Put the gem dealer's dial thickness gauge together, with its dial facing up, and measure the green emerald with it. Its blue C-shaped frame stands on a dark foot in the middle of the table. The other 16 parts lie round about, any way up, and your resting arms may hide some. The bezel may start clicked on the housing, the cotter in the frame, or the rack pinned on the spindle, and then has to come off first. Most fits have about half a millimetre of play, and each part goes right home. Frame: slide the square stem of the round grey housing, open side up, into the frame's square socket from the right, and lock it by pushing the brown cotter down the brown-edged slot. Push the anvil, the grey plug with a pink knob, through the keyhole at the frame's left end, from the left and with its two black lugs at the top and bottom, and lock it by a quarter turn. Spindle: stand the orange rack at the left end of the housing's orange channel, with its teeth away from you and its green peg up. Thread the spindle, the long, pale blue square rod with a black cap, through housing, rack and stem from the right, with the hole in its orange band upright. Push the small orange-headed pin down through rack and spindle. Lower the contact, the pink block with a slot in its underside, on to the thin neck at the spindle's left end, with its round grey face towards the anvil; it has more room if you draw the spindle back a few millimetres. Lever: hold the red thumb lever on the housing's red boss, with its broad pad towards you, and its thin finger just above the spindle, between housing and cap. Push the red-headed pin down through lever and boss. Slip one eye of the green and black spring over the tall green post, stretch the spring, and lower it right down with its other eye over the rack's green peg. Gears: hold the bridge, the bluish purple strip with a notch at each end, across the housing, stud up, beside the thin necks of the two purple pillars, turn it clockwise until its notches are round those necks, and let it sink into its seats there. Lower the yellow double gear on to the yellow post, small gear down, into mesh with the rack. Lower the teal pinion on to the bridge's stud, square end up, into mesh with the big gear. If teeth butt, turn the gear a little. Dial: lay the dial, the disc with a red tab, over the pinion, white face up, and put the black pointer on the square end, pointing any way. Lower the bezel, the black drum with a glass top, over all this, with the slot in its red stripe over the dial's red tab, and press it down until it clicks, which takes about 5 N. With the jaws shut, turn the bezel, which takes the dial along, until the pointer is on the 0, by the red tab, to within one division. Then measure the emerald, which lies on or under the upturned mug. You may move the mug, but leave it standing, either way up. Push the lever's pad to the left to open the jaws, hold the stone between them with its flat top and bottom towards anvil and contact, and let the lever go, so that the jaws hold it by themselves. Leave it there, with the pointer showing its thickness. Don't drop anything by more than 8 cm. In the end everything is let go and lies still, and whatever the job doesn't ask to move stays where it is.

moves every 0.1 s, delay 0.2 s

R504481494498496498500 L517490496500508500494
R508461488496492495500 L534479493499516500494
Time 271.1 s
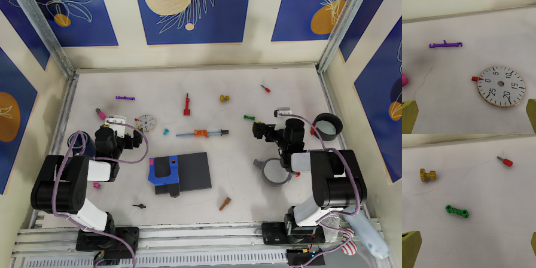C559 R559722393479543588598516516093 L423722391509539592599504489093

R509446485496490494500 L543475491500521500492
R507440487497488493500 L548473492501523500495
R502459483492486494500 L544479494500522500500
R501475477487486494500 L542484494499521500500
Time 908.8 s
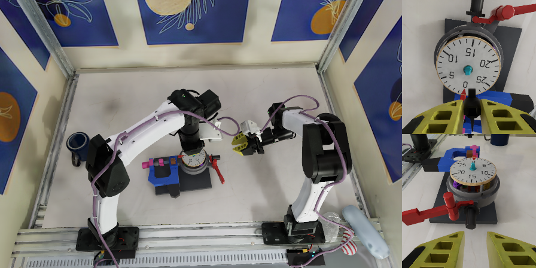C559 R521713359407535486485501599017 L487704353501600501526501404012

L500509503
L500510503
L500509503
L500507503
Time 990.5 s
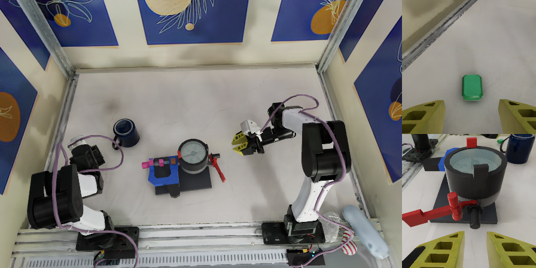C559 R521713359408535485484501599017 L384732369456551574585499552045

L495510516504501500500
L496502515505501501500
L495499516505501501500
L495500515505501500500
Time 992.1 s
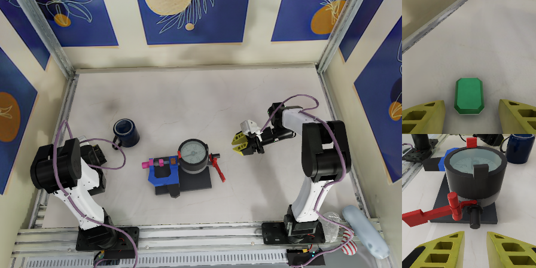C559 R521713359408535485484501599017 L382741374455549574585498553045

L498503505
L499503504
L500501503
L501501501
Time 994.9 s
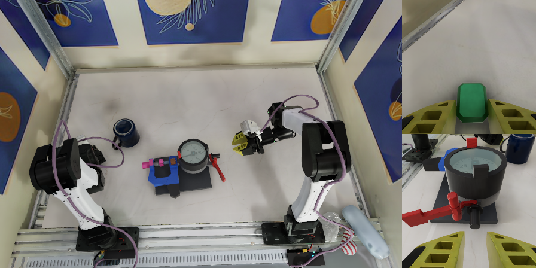C559 R521713359408535485484501599017 L381741375456551574586498552025

L499486502
hold
L500504498
hold
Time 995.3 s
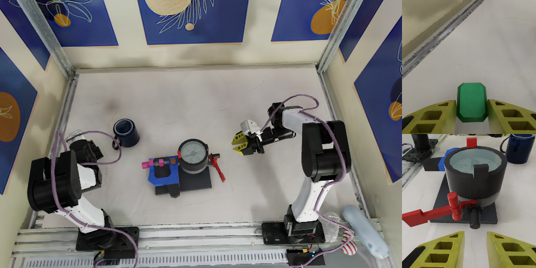C559 R521713359408535485484501599017 L381733375457549576586497551025

L499498501
L499498501
L499498501
L499498501
L499498501
L499498501
L499498501
L498498501
L498498501
L499498501
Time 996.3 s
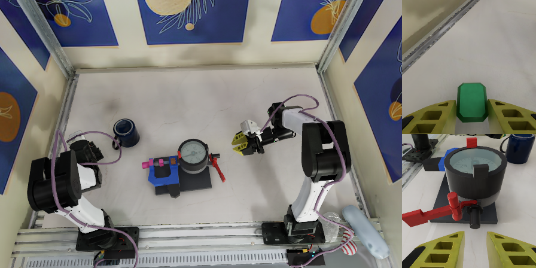C559 R521713359408535485484501599017 L381734375457550575586497551025

L500498501
R498500490501500492494 L504488500499501493490
R497500479503499484494 L509478498497502485490
R497500471505498477500 L515470496495503479490
R495498470507498473500 L521475491492504474490
R497504473507499472500 L528494482485504470490
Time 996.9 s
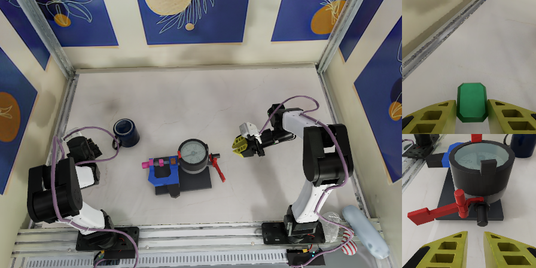C559 R521714357409539484485503599012 L381730376458551575585494552025

R499511473505501470500 L533506476480505467490
R501516475505501469488 L536507475479503467490
R502518476506502469488 L536501475481502467490
R504523484506503475500 L538498475481501468490
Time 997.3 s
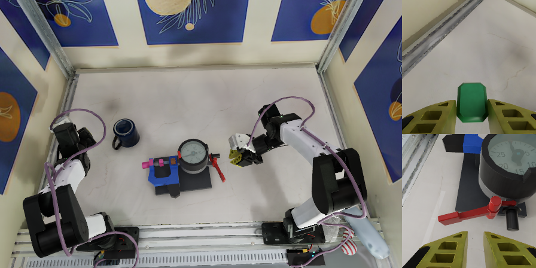C559 R518712345422560483479501598012 L384715377469558576582477552025

R506528491506505481500 L539496474481500469490
R507529502505505488500 L540496474481498470490
R504526508506504493500 L541496474480498470490
R500515512507503497500 L542499474479497471490
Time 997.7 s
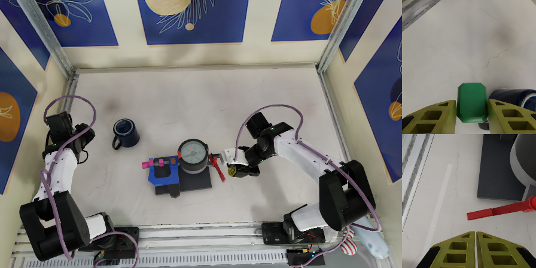C559 R519719335441579481477506597000 L392709374487574566573462557025

R499509511507502498500 L545501474478497471490
R498505510506502499500 L546504473476496472490
R498504508505501499500 L546504472475495472490
R499504507504501499500 L545503472475493474490
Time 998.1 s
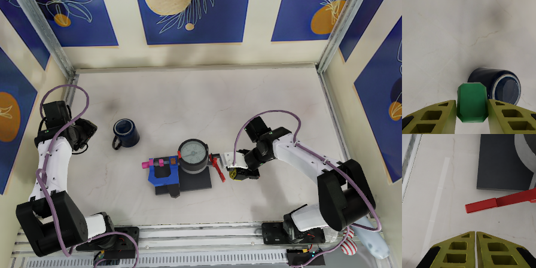C559 R520723336443581484479505598000 L400704372501583556560454566025

R499504506504501499500 L545503472474493475490
R499503505503501499500 L545504471473492476490
R499502503 L544504471473491477490
R499500502 L544505470472490478490
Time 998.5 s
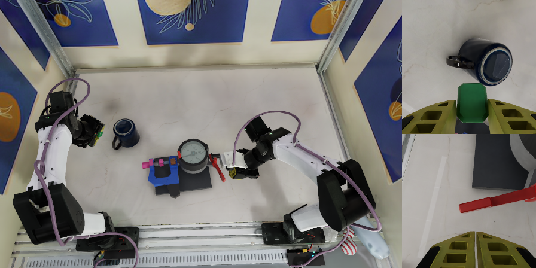C559 R519723337443581486479503598000 L408703370514589544547455576025

L544504470471490479490
L543504470470489480490
L543504470470488481490
L542504468469488482490
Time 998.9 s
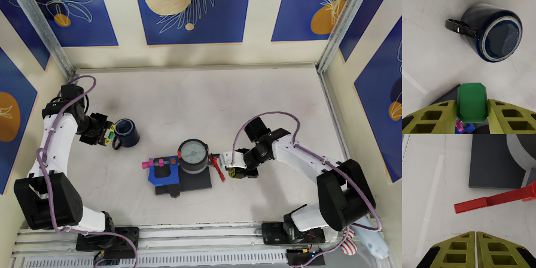C559 R519724338444582488480501598000 L420703368526592528531465588025

L543503468468488483490
L542501469468487485490
L542500468467487486490
L542499467466486487490
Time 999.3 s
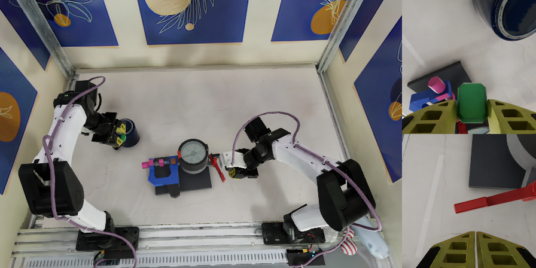C559 R519724338444582488480501598000 L430704366536592512518480596025

L541499467465486488490
L540499467464486489490
L540498467464486491490
L539497466463486492490
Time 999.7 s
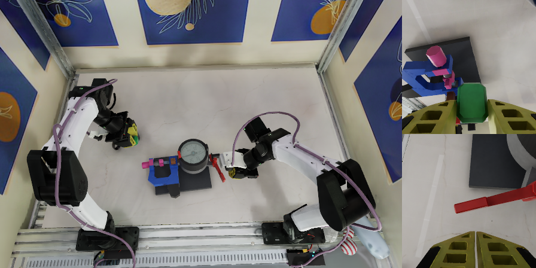C559 R519724338444582488480501598000 L441705363543590498506500600025

L539495466463486493490
L536498466462486494490
L532499467464487495490
L525499468468489496490
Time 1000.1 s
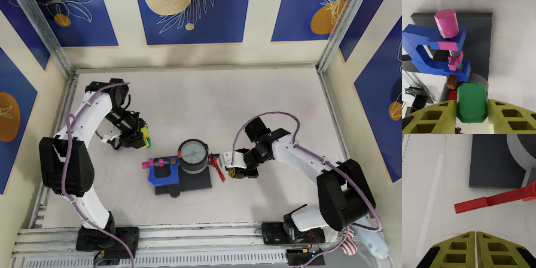C559 R519724338444582488480501598000 L452706361549586483495522597025

L516501471473492496490
L510501474477495496490
L507503475478497497490
L506504475479498497490
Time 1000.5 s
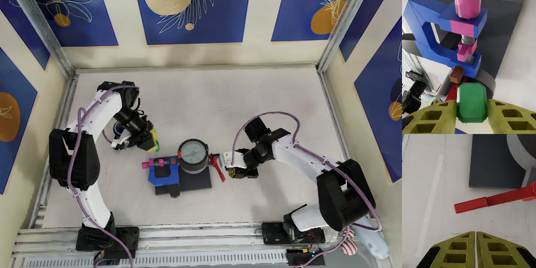C559 R519724338444582488480501598000 L458709359553581474487537592025

L505501474481498497490
L505500474483498497490
L505501474483498497490
L505504474482499497490
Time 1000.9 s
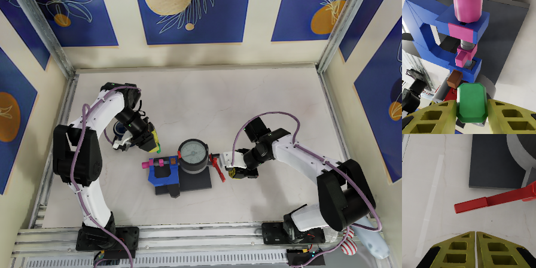C559 R519724338444582488480501598000 L458712359553580471487542590025

L505504475483499497490
L504503475483499497490
L504501475484499497490
L504499475485499497490
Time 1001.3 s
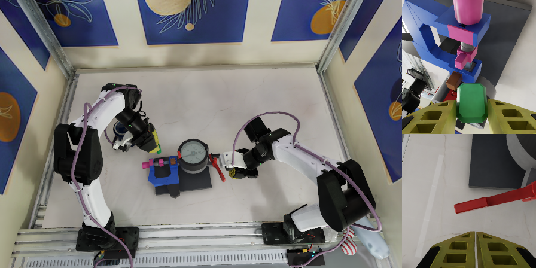C559 R519724338444582488480501598000 L458713359553579470486543589025

L504499475485499497490
L504499475485499497490
L503498477486499497490
L502497480488499498490
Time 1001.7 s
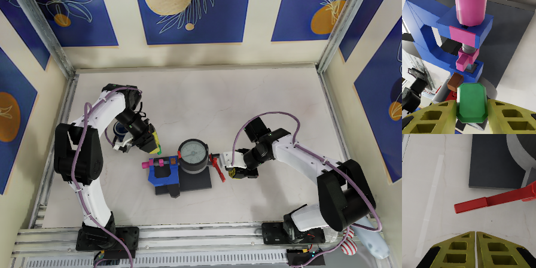C559 R519724338444582488480501598000 L458713358554578469486544589025

L501495484490500500490
L500495488493500500490
L499496492496501501490
L499497496
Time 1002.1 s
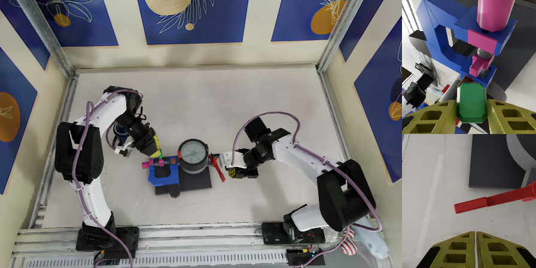C559 R519724338444582488480501598000 L460714354556574462487553584025

L499498498
hold
hold
L499500502
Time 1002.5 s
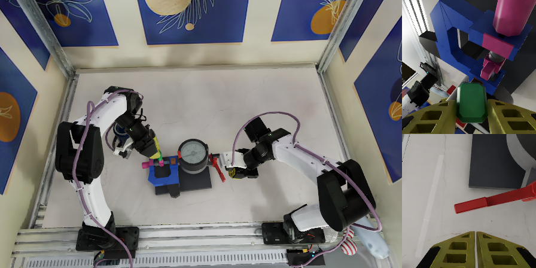C559 R519724338444582488480501598000 L460713352556572459487556582025

L499500502
L499500502
L499500502
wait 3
R496500500500501500500
R492500499
R490500498500503499500
R489500500500504499500
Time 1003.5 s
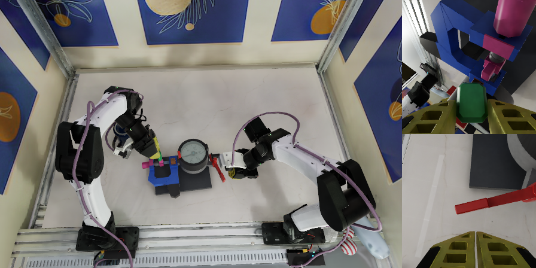C559 R519724337444582487480501598000 L459713352556572459487556582025

R490500502501508499500
R490501504502511499500
R491501505502514499500
R489500506502516499500
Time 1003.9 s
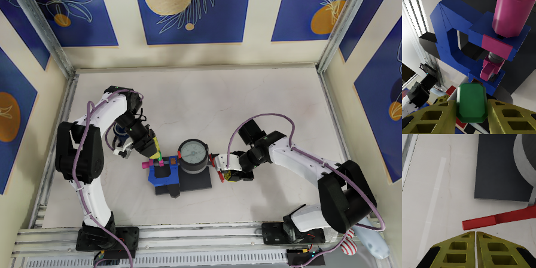C559 R515724335443581487481502598000 L459713352555573459487556582025

R488500508502518500500
R487500509503519500500
R487499510503519500500
R487498511502518500500
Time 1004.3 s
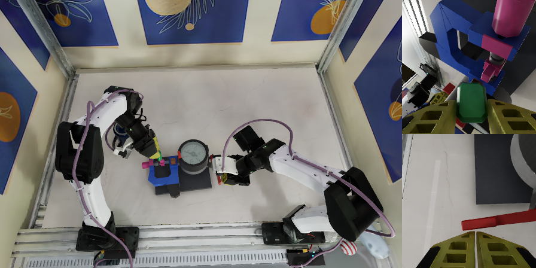C559 R512724333443582492490502599000 L459713352555573459487556582025

R489497512502515501500
R491498511502513501500
R491498509503511501500
R490498507503510501500
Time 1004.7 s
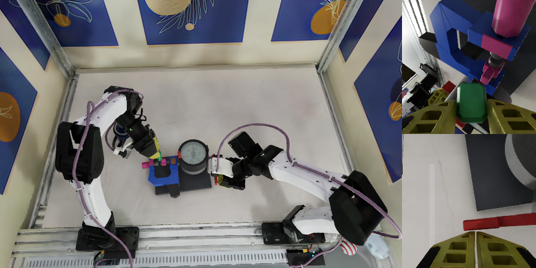C559 R510724332444583499503503600000 L459713352555573459487556582025

R491497507503508502500
R492496510503507502500
R494495512504506502500
R494495512505505502500
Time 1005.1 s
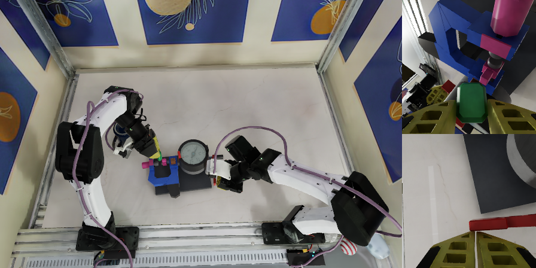C559 R508725330445584501509505599000 L459713353555573460487555582025

R494495512505504502500
R494495513505503503500
R495495512505503503500
R495496511505502502500
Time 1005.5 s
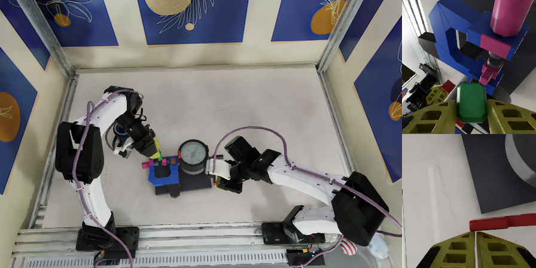C559 R508725330445584502512505599000 L459713353555573460487555582025

R497497508503502502500
R498498505
R498498503
R499499502
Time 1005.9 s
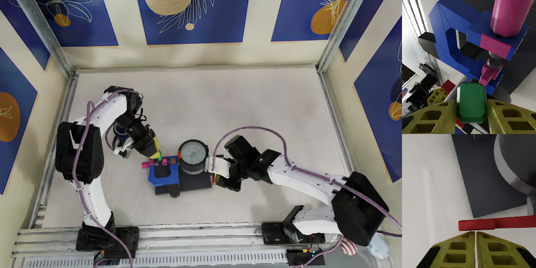C559 R507724333444583506514502599000 L459713353555573460487555582025

hold
hold
hold
hold
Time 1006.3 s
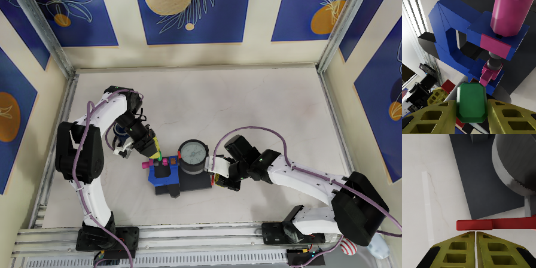C559 R506724333443582507514501599000 L459713353555573460487555582025

hold
R498500501500504500500 L500501499499499501490
R495499504500508500500 L500502499499499502490
R494499505500511500500 L499504498498500503490
R493500503500510500500 L499505497498499503490
R493500500500508500500 L499505496497499504490
R492501499501506500500 L500505496497499504490
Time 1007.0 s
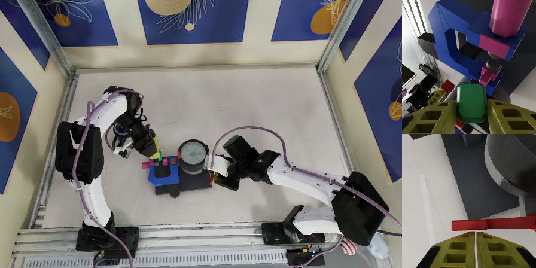C559 R506724334444582510521502598000 L459713353555573460487555582025

R494501499501504500500 L500505496497499503490
R496501499 L500505496497499503490
R497501498 L499504497497499502490
R498501498 L499504496497499502490
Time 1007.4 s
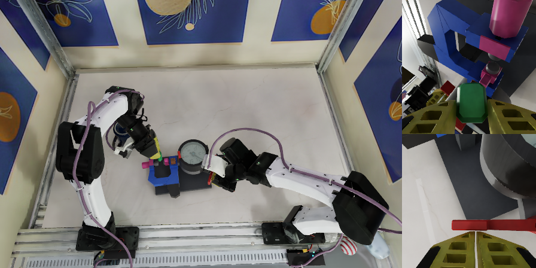C559 R504724334445582514527502596000 L459714352554574460487555583025

R498501498 L499504496497498502490
R498501498 L499504496497498502490
R499501498 L499504496497499502490
R499501498 L499504496497499502490
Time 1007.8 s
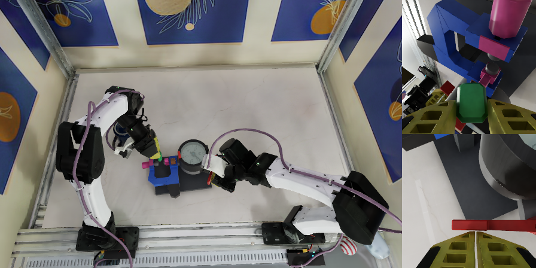C559 R504724334445582515528501596000 L459714353554574460486555583025

R500501498 L499503497
L500502497
L500501498
hold
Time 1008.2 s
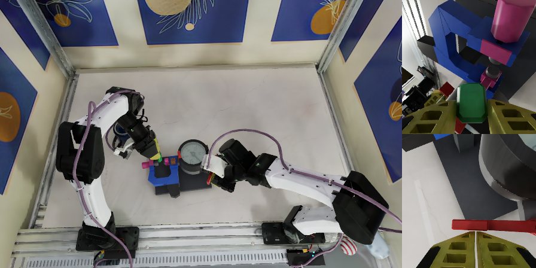C559 R503724334445582516528501596000 L459714352553574459485556582025

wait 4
L499504501
L499507502501500499490
L499510502
L499511502
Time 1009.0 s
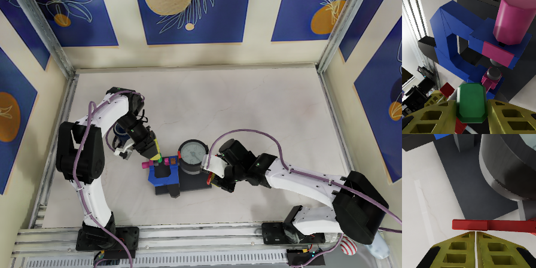C559 R503724334445582516528501596000 L459715351553574459484557581025

L499511504
L499511504
L499511503
L499512502499500500490
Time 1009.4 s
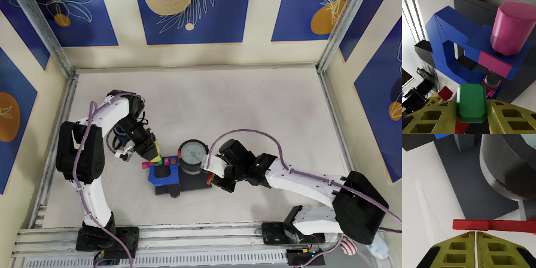C559 R503724334445582515528501596000 L459717351553574459484556581025

L499509502
L499507503
L499507503
L499507502
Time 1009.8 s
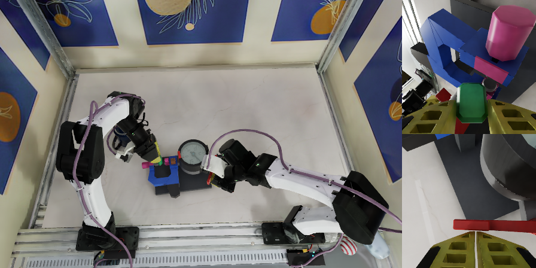C559 R503724334445582515528501596000 L459718351553574459484556581025

L499507502
L499507502
L499506502
L499504502
L499502501
hold
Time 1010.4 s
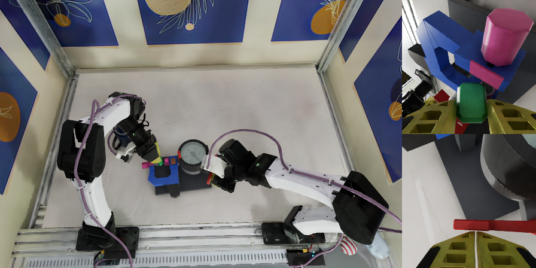C559 R503724334445582515528501596000 L459720351552574458484557581025

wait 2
L500501501501501499490
L500503502501501498490
L500505502
L500506501
L500505501501500498490
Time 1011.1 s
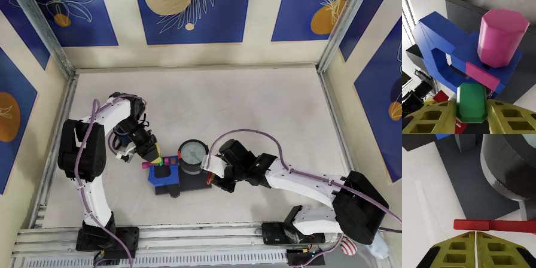C559 R503724334445582515528501596000 L459720351552574458485557581025

L500505501
L500505501
L500505501
L500505501500499497490
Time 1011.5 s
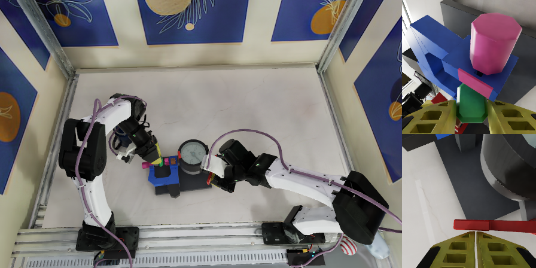C559 R503724334445582515527501596000 L459722352552574458486556582025

L499505501
L500505501
L500504502
L501504501
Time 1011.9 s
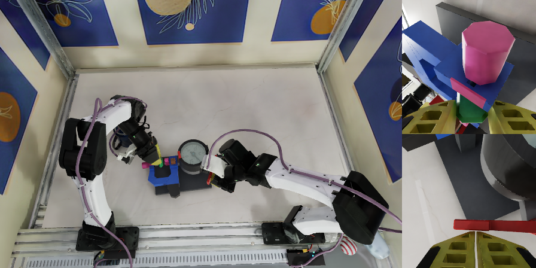C559 R503724334445582515527501596000 L459724352553574458486556582025

L501503501499499497490
L501502500499499497490
L501500501499499497490
L501499501500499497490
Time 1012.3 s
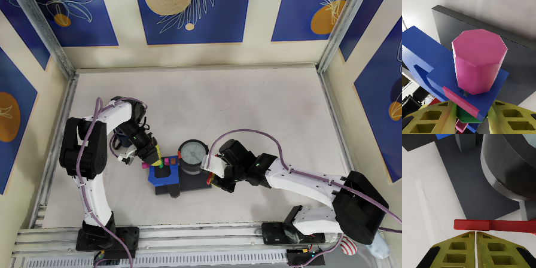C559 R503724334445582515527501596000 L459726352553574458486556582025

L501498501500498497490
L501498501499498498490
L502498500
L502498500
